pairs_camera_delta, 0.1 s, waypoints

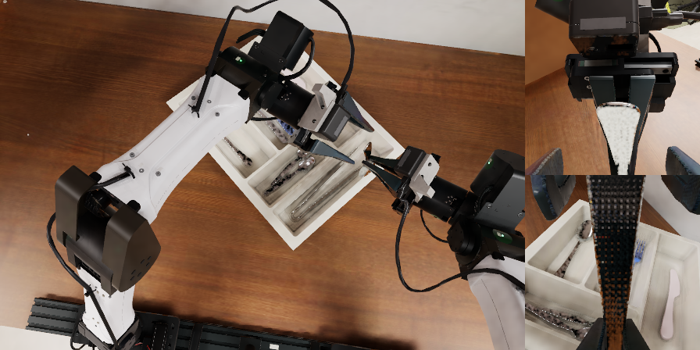R 182 -21 563, -76 -48 44, 53 -85 -2, 9. L 144 -48 514, 86 50 9, -50 86 4, 54. Camera 747, 0 -27 -96

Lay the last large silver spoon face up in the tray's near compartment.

R: position x=-4 y=+1 z=-6 rotation rx=+0.5 ry=-0.8 rz=-0.9 grip=-9 | L: position x=+5 y=+7 z=-5 rotation rx=-1.6 ry=+0.0 rz=+0.6 grip=-1
